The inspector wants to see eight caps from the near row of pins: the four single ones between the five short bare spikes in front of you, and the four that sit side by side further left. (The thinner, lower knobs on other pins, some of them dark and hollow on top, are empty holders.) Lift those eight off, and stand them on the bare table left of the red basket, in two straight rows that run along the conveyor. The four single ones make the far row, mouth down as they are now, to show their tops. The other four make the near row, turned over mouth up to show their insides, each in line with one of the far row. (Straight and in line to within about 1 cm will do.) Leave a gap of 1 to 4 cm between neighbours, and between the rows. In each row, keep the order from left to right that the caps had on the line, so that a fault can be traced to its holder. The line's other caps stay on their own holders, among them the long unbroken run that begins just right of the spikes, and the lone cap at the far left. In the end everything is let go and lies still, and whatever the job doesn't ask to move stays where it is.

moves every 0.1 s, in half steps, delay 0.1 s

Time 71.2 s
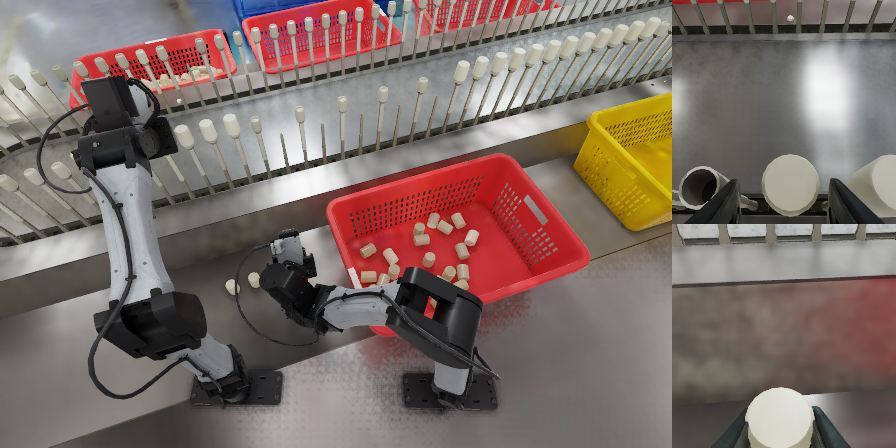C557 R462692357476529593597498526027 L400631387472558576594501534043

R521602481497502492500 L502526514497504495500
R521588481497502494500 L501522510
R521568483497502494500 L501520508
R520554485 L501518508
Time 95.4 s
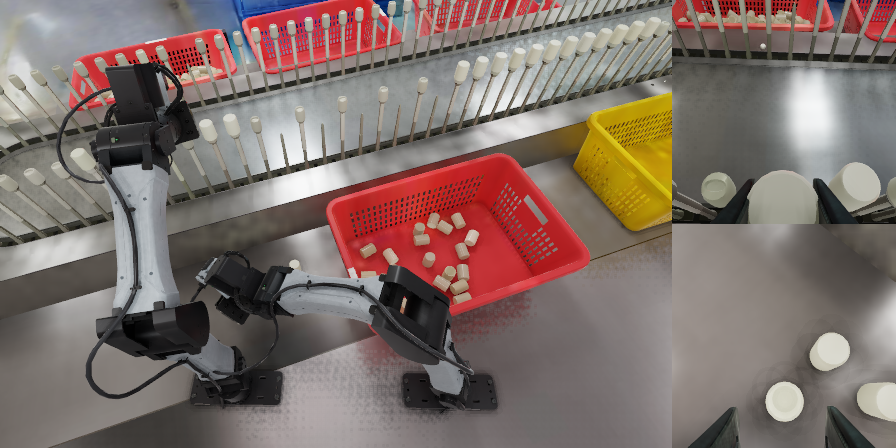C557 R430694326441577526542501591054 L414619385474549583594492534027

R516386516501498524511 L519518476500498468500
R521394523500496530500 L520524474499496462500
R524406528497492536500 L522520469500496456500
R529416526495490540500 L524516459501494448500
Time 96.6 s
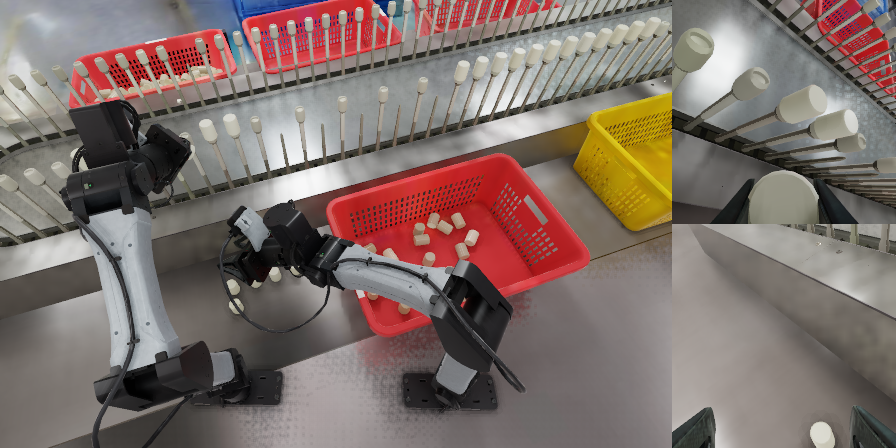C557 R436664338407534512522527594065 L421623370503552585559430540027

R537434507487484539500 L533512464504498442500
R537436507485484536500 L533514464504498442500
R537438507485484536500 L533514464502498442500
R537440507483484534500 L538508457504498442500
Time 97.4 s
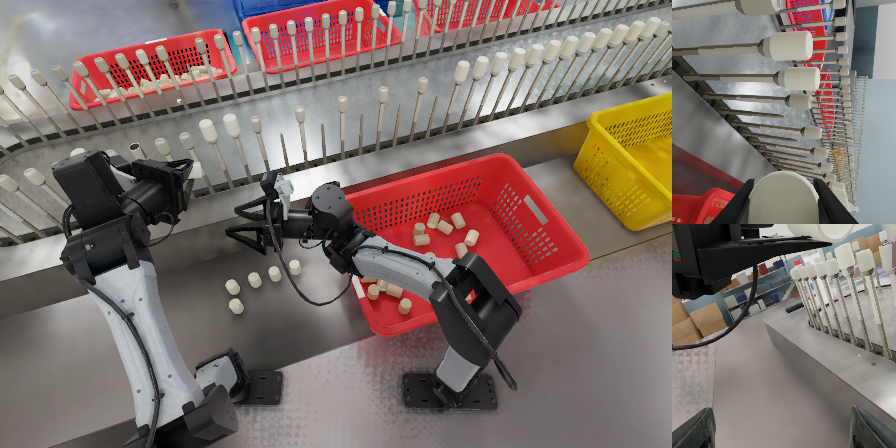C557 R443641344401487498494534594065 L428622356521536591512407534027

R527488524473486521500 L539504455505502448500
R525484526475488521500 L539508455505502448500
R526480528477488523500 L539508455505502448500
R508470527479490521500 L519530482493502447500
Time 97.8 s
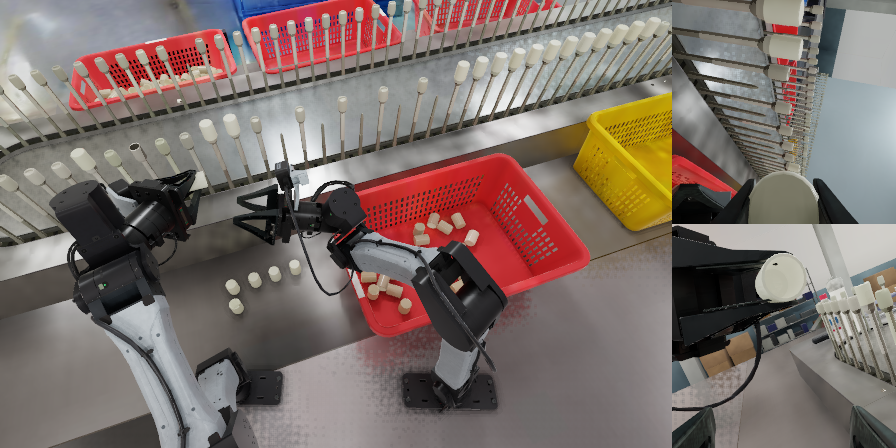C557 R447636346405470492481535592065 L433620348526523594490404526027

R490460529479490521500 L498550512481502445500
R471452522484494514500 L491554523477504459500
R463454519489500509500 L496542518483504474500
R460460511493502505500 L503522505492504487500
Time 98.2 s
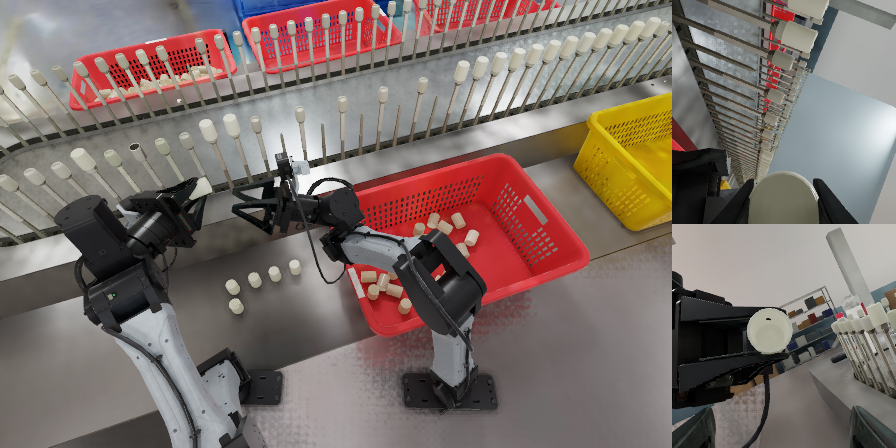C557 R443632349408463490474540588065 L432624350531523592471410532027

R469468508497504506500 L506514499497502494500
R476474511497506506500 L504514499
R480478513499508504500 L504514501
R480476511499508504500 L502514500
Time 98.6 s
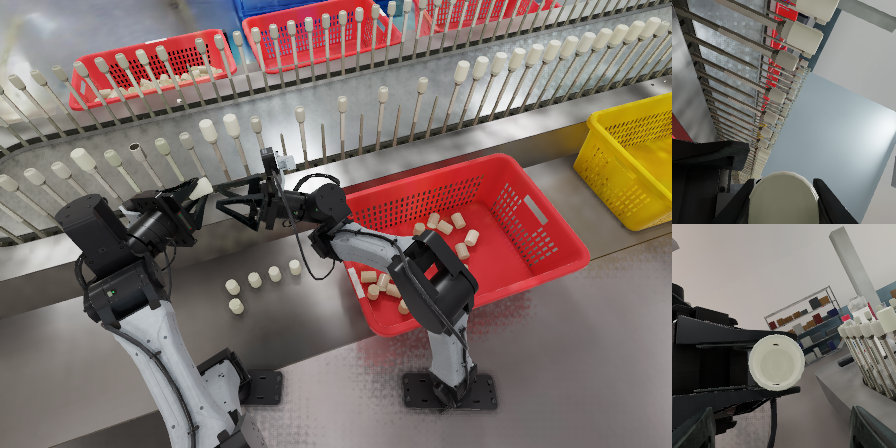C557 R438630348408462489472541587065 L432624350532523592469411533027

R484478512501508504500 L502516500
R484478512499508504500 L502516500
R484480512497506504500 L504516501
R484478512495504503500 L502516500
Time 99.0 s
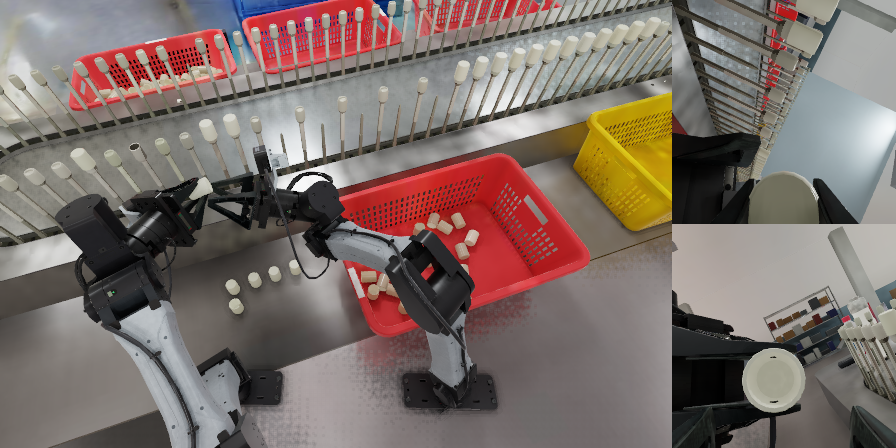C557 R435628348408462489473542587065 L432624350532523592469411533027

R486480510495504503500 L502514500
R492482511497506504500 L504514501
R496486512497506504500 L504514501
R498486512497506504500 L502514500
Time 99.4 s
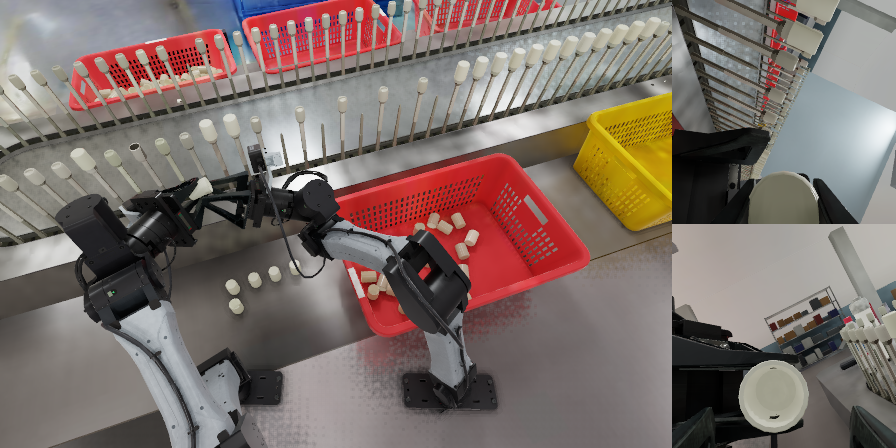C557 R434627348408462489472542586065 L432624350532523592469411533027

R498486512497506504500 L502514500
R498486512497506504500 L504514501
R498486512497506504500 L502514500
R498486512 L502514500
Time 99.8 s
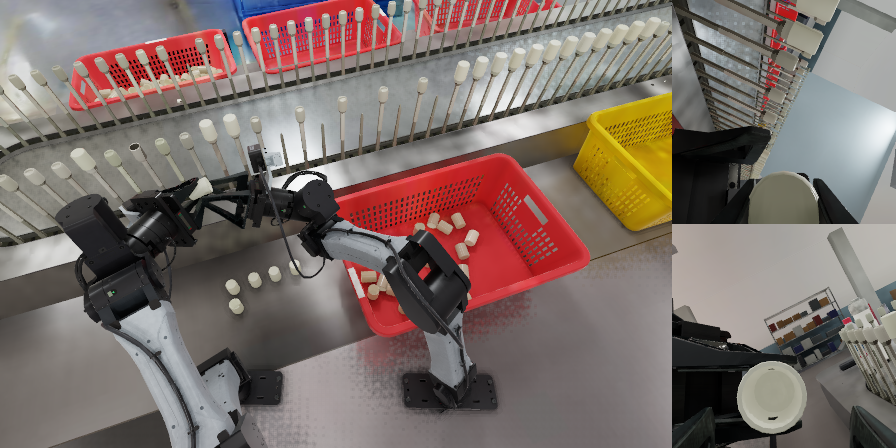C557 R433627348408462490472542586065 L432624350532523592469411533027

R500488512 L504514501
R500488512 L504514501
R501488510 L502514500
R499488510 L502514500
R499488510 L504514501
R501488510 L502514500
R501488510 L502514500
R500488512 L504514501
R500488512 L504514501
R500488512 L502514500
R501488510 L502514500
R500488512 L504514501
R501488510 L504514501
R501488508 L502514500
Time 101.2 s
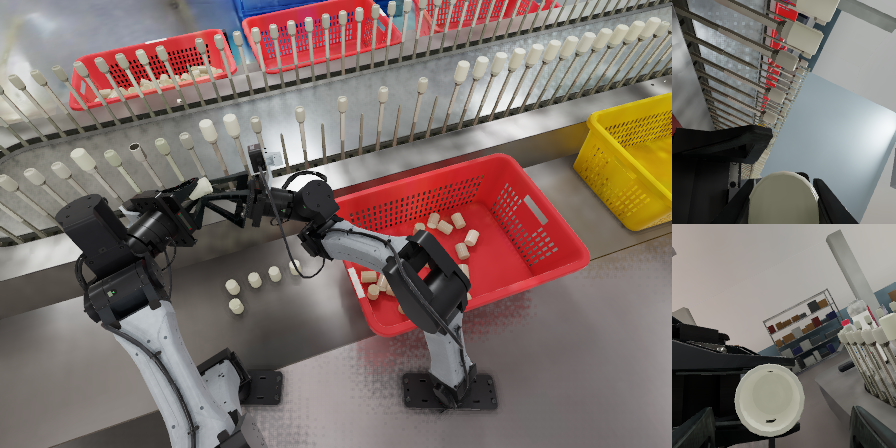C557 R433627348408461491473543586065 L432624350532523592469411533027

R501490508 L502514500
R501490508 L504514501
R501490508 L504514501
R499490508 L502514500
R501488508 L502516500
R501488510 L504516501
R501490508 L504516501
R501490508 L504516501
R501490510 L504516499
R501492508 L504516499
R501492508 L504514501
R501492510 L504514501
R501492510 L504514501
R501492508 L502516500
R501492508 L502516500
R501492508 L504514501
R501492508 L504516501
R501492508 L504514501
R501492508 L502516500
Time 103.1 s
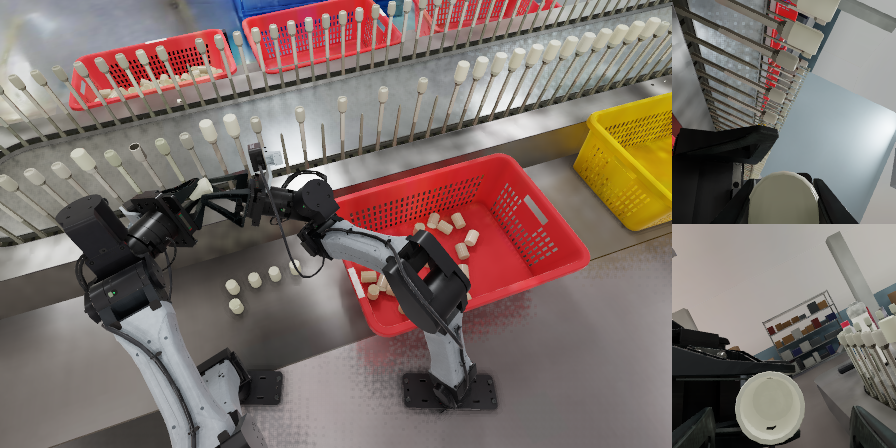C557 R433627349408461491473543586065 L432624350532523592469411533027

R501492506 L502516500
R501496504 L504514501
R499498504 L504514501
L502516500
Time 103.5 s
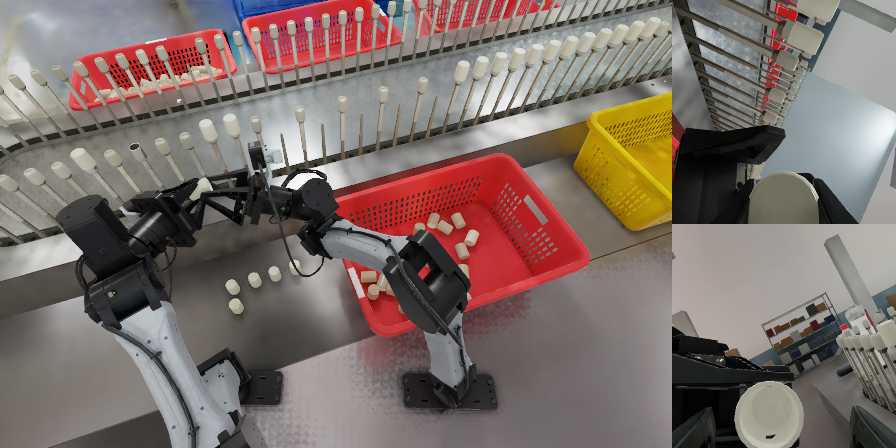C557 R433626349409460492474543587065 L432624350532523592469411533027

L502514500
L504514501
L504514501
L504516501
L502516500
L502516500
L504514501
L504514501
R502500500500500500495 L504514501
R502500500500500500495 L502514500
R502500500500500500491 L502514500
R502500500500500500491 L502512500
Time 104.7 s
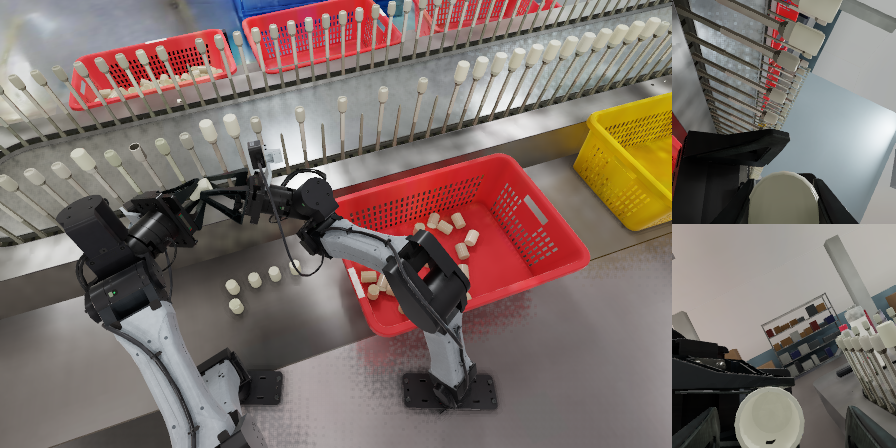C557 R433626349409460492474543587057 L432625350532523592468411533027

R502500500500500500491 L504512501
R502500500500500500491 L504512501
R502500500500500500491 L502506500
R502500500500500500491 L502504498
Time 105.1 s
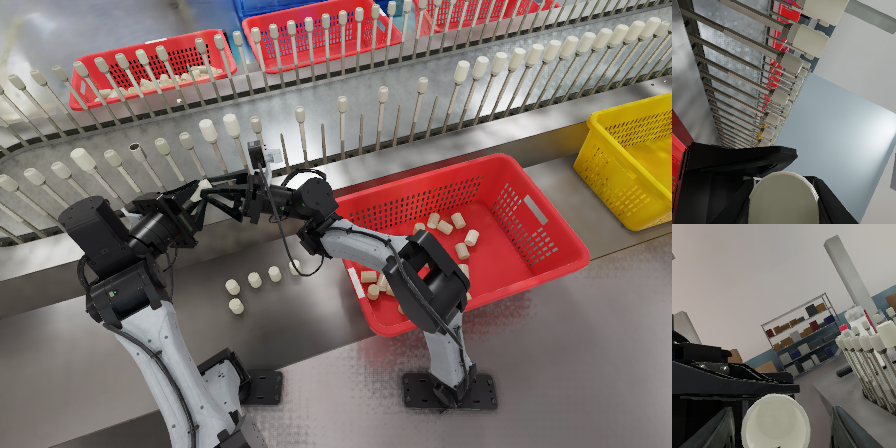C557 R433626349409460492474543587043 L432626350532523592468411534027

R500500500500498500491 L502504498
R500500500500498500491 L502504498
R500500498500498500491 L504504499
R500500498500498500491 L504504499
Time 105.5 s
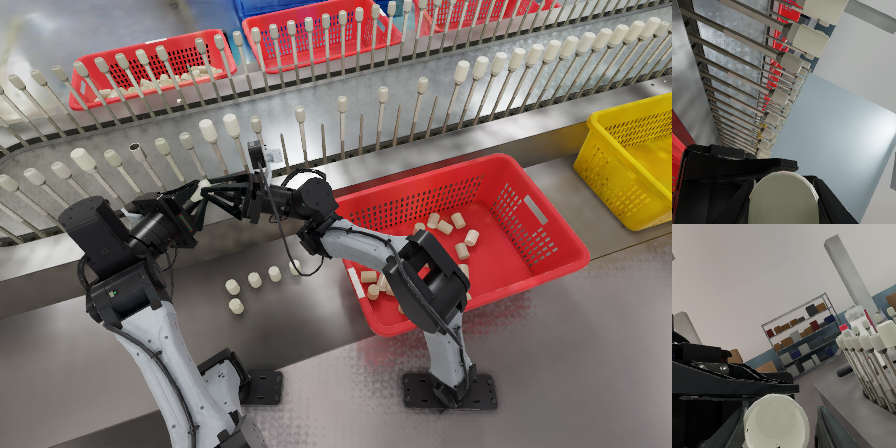C557 R433626349409460492473543586030 L432626350532523592468411534027

R500500500500500500491 L504502499
R500500500500500500491
R498500500500500500495
R500500500500500500495
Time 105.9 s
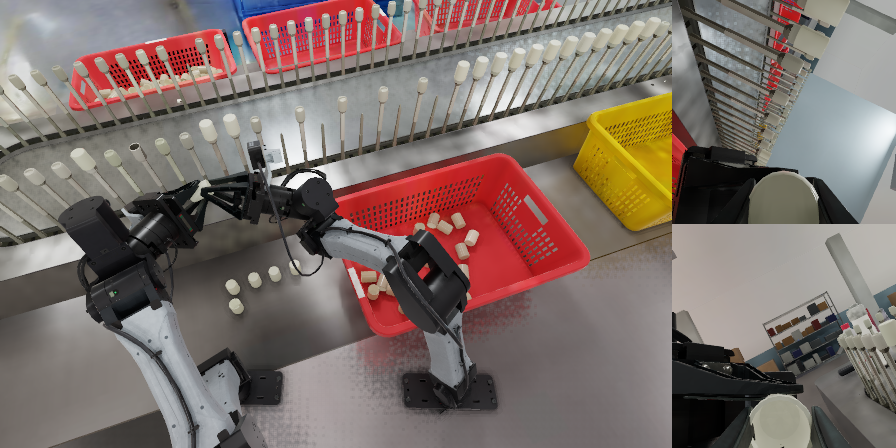C557 R433626349409460491473543586028 L432626350532523592468411534027

R500500500500500500495
R500500500500500500506
L502502498500502500521
L502502498500502500521
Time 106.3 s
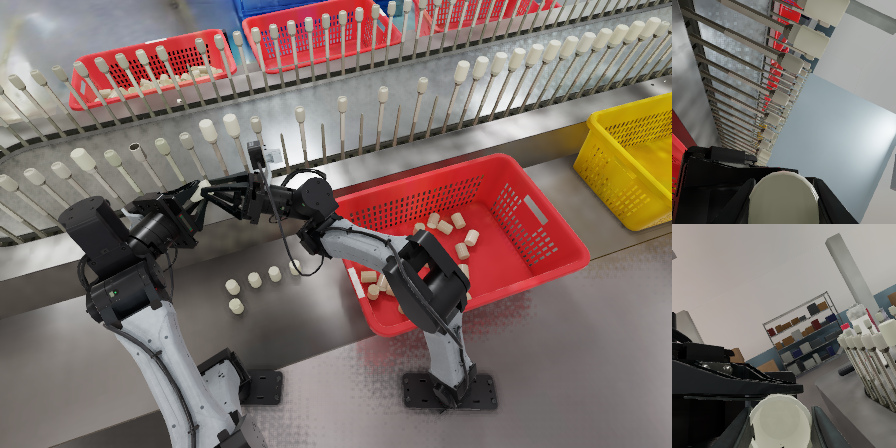C557 R433626349409460491473543586028 L432626350532523592468411534036

L502502500500502500511
hold
L500504502
L498504502
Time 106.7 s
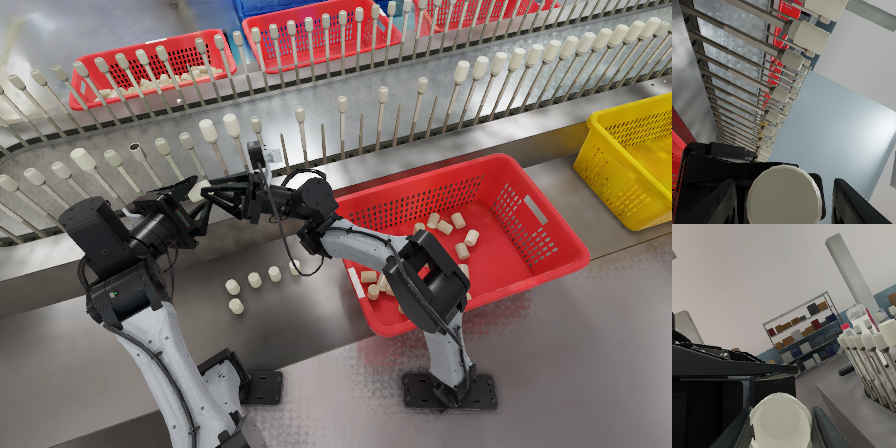C557 R433626349409460491473543586028 L433626350533523592468411534047

R527506506500502498500 L475508494499500504495
R557514514501502496500 L451512487499502510495
R557514510 L457508490499504510500
R548520490504504482500 L479488509504512529500
R533524466508506471500 L499472520506516543500
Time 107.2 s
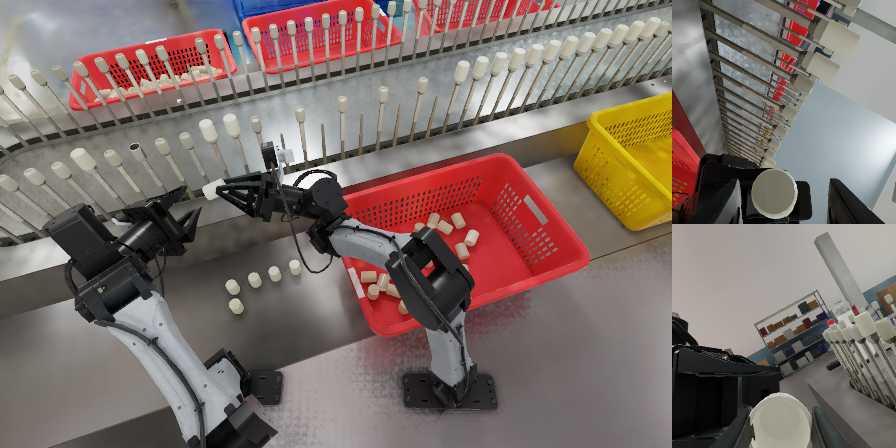C557 R439632355406466497480549585028 L426631349531529590468413538043

R525530451515508462500 L502470529505514555500
R519530450525510463500 L499478534502512559500
R513534451529510464500 L493486535499508563500
R507540452529510464500 L487488537498506562500
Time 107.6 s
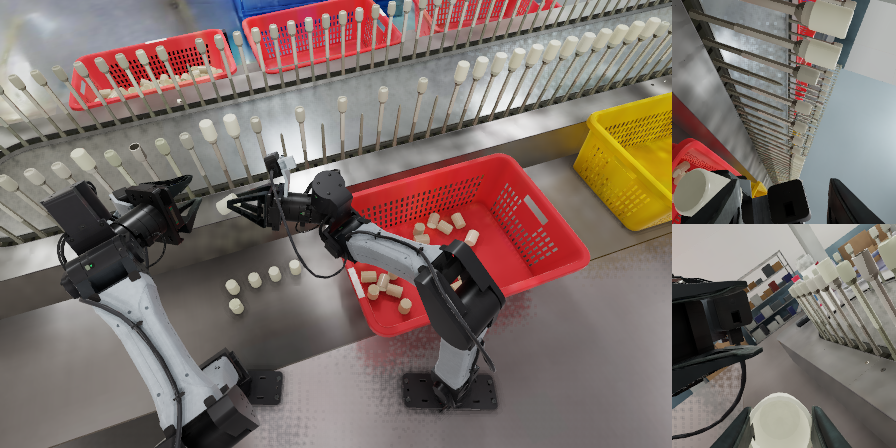C557 R441642350400492502497555584028 L428627353533536587494409540043

R504542456529512462500 L487488537497506564500
R505540462529512462500 L485488538497504564500
R505536466529514462500 L485490538497504564500
R504532470529514462500 L483486536497504564500
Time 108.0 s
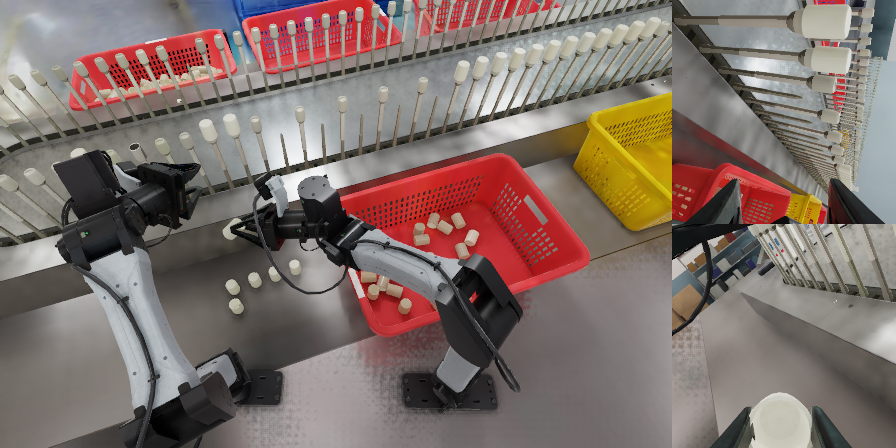C557 R442656344402521506516550585028 L429627360528547584521412543043

R504522474529514464500 L481486536497504564500
R501512480531514466500 L481488538497504564500
R500508482529514466500 L481490536497504564500
R500510484527514465500 L481488536495504564500
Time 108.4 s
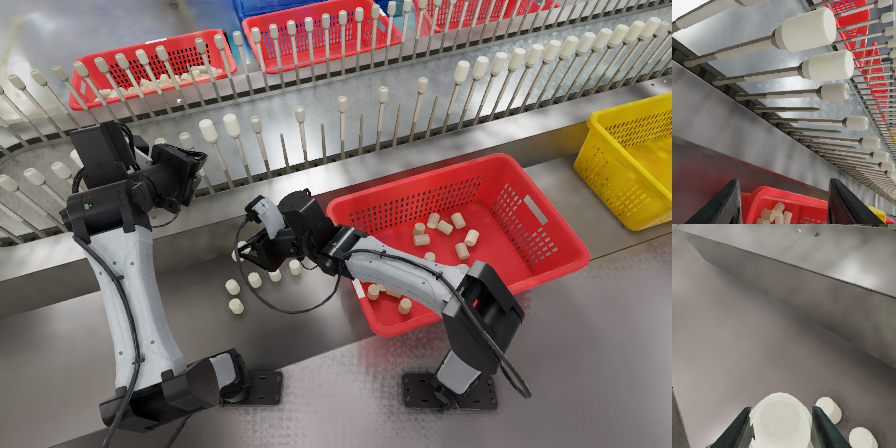C557 R442668339413547514534539586028 L430627365518556581547423542043

R500516486525514463500 L481488536496504562500
R498526488524514461500 L479486537498504562500
R495538489520516458500 L479486535498504562500
R495552489518516456500 L479486533495504564500
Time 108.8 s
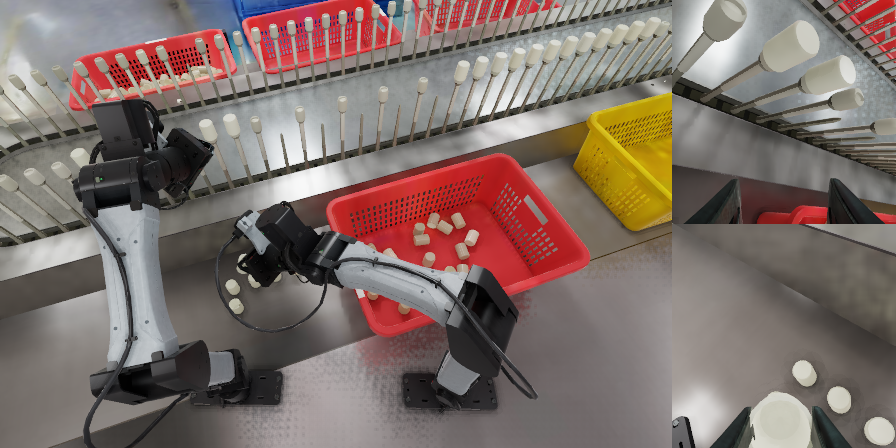C557 R443673335427565522546523586028 L430626371508561579569440540043

R499562492516516458500 L480486532496504562500
R501568492513514461500 L480486532496504558500
R503554496512512471500 L478486525497500548500
R502556498509508481500 L481486522498500544500
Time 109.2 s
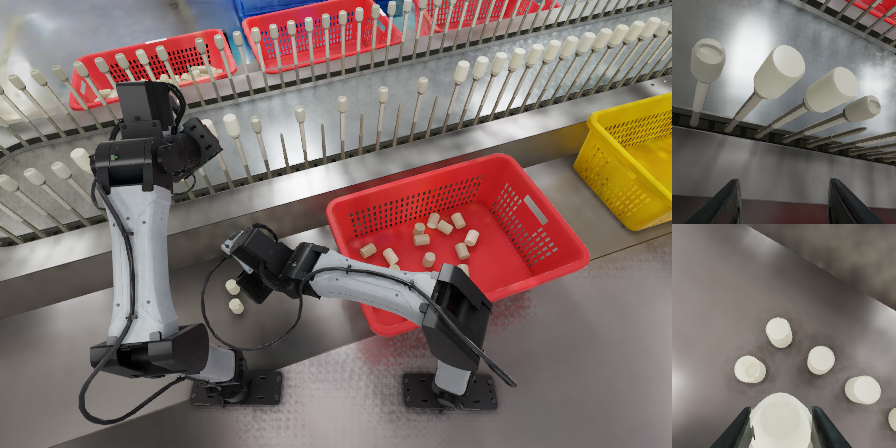C557 R444686332447579529555506584028 L430625376496563577584460537043

R500560498506508487500 L481486518498500542500
R503576492504506488500 L483484520498500542500
R508576487500504486500 L484486514498500532500
R512588484498502488500 L484488516498500532500
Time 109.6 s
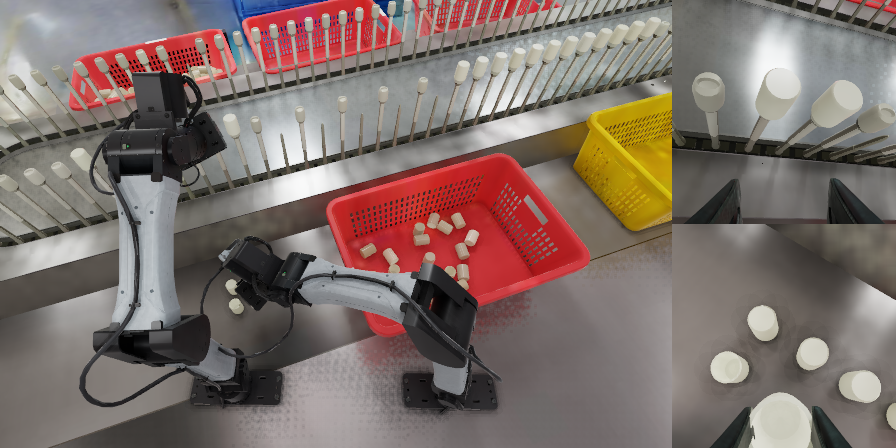C557 R443694332452581534558500582028 L430625379488563577590475535043

R510588487499500492500 L486486516497500534500
R514600484497500492500 L489486521497502538500
R517584482497500492500 L488488514498500532500
R517578482495500491500 L479506533498498530500
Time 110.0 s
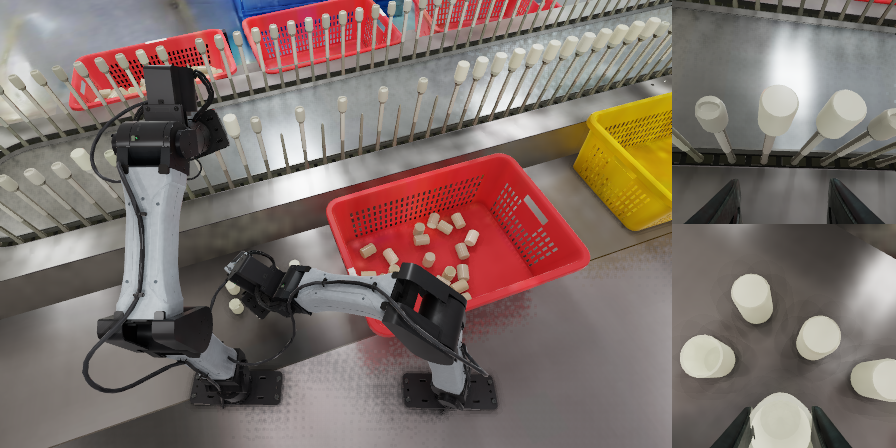C557 R444707332454582534558499581028 L429625382481562576594488533043

R515568482497498494500 L473516547498498528500
R514566484497498494500 L475524551496498526500
R506546487499498496500 L476540545491498521500
R493520491500498502500 L477538537492498515500
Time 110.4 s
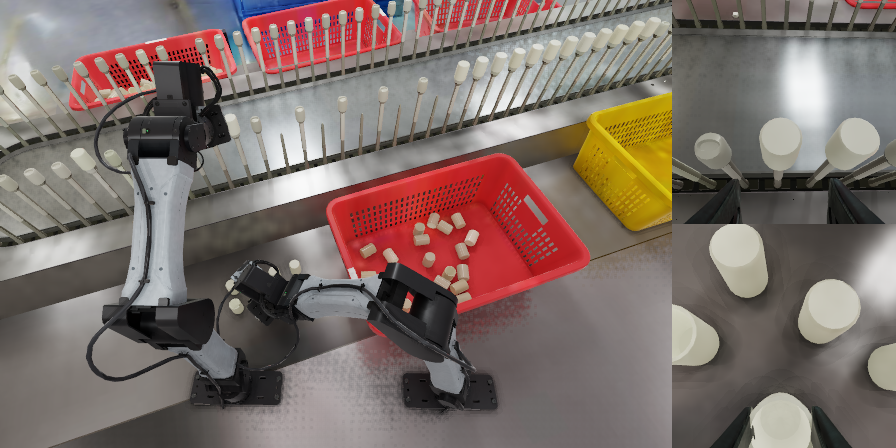C557 R445714332455583534558499581028 L427627389477559577595497531043

R487504494 L476534531494496511500
R487502494501498504500 L478530525495496509500
R484500496 L477526519495494507500
R487500494 L481524518495494505500
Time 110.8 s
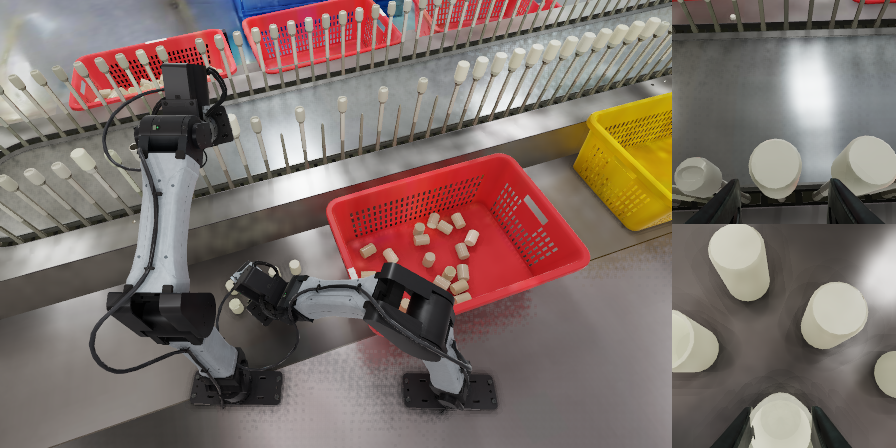C557 R443714332453581534558499581028 L427630393476559577595500530043

R489500492 L483524518496494501500
R491500493 L485524520496494499500
R491500493 L487526520
R491500493 L489524521498496498500
